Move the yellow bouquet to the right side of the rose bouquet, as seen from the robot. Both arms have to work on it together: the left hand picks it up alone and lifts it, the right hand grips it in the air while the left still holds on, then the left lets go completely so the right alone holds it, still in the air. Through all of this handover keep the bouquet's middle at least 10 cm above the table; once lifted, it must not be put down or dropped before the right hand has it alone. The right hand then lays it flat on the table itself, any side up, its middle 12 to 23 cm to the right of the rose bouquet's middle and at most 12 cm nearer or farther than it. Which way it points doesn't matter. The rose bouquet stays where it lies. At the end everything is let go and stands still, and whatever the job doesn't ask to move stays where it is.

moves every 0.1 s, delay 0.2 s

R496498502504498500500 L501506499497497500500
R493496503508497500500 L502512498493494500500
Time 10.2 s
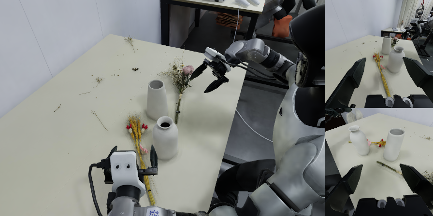C544 R528618399422547459456506590082e603608407 L482609331499508600600495501082e528610284

R489492505515494501500 L506517496488491500500
R487491506518493501500 L507517493486489501500
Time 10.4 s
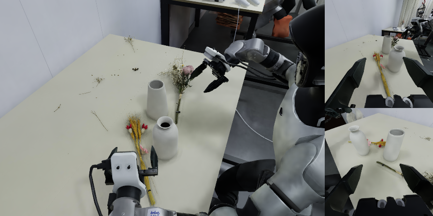C544 R527618399422547459455504589082e603607407 L482611331498510599600495503082e529611283

R486490507520492500500 L510517485483490501483
R486491507520492500500 L511515477482491501483e521493471
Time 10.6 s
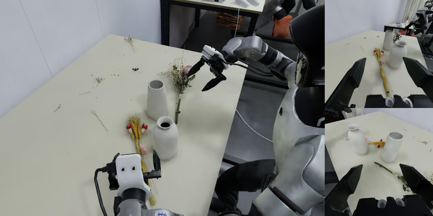C544 R525616400423550460452496588082e601605409 L483615330492518598599494509082e532613281

R488491508520493500500 L512512468481492500478e520486469
R489491508520493500500 L514509466482494499486
